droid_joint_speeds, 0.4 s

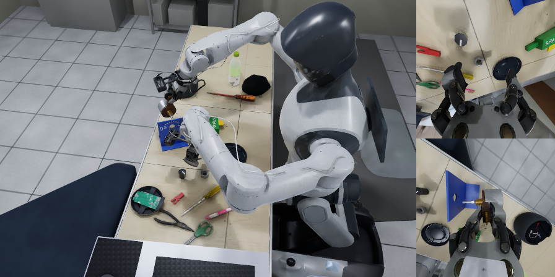R joints 40 -62 -36 -77 26 8 49, 604 -148 193, 49 18 -85, 51 -85 11, 15. L joints -18 -57 8 -90 -27 37 -69, 444 78 124, 3 -21 -98, -26 -95 20, 91. Camera 291 835 1122, 9 -64 -76, -99 -15 1

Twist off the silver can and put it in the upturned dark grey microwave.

[0.09, 0.26, -0.02, -0.47, -0.31, 0.14, -0.30, 1.00, -0.07, 0.04, -0.10, 0.15, -0.23, -0.14, 0.08, 0.24]
